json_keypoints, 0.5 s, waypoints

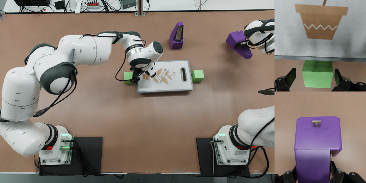R 596 -676 90, 34 9 -94, 24 -97 -1, 68. L 395 73 52, 0 42 -91, -100 -5 -2, 83. Camera -85 17 1041, 35 2 -94, 0 -100 -2
{"right": {"points": [556.0, -686.8, 202.7, 585.9, -632.7, 90.8, 607.0, -718.3, 89.8]}, "left": {"points": [395.2, 23.1, 160.9, 343.2, 70.9, 51.0, 446.5, 75.8, 52.9]}}

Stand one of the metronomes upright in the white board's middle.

{"right": {"points": [537.6, -616.3, 234.3, 555.7, -591.7, 115.8, 554.9, -639.4, 115.4]}, "left": {"points": [426.9, 81.5, 220.3, 361.1, 108.9, 109.4, 464.7, 143.3, 110.2]}}
